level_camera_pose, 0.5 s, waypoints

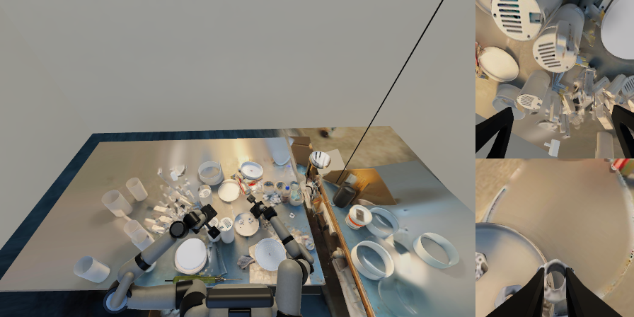R 71 1180 641, -45 79 40, 67 1 74, 18. L -187 917 447, -1 94 35, -72 23 -65, 89. Camera 1234, -2 72 69, 100 2 0
R518795410455579540567501574018 L453729362499594535428523435089

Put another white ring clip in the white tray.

R507801400444579526543500590005
